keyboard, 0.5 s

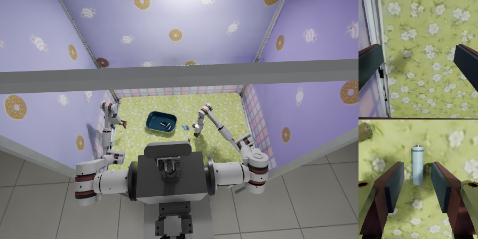R 135 1265 587, 0 100 0, 54 0 84, 32. L -469 1190 608, 2 100 2, 100 -2 6, 78. Camera 1298, -1 87 50, 100 1 0

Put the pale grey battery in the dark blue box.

R> a4 f13 s3
